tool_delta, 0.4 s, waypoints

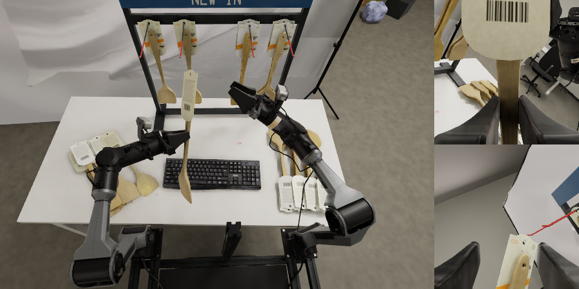R 51 482 467, -80 -45 38, 13 49 86, 49. L -100 605 394, 86 16 49, 49 -56 -67, 17. Camera 1016, 0 86 51, 100 0 0

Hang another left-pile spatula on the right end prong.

R497476499516491516501 L523554510478506507483
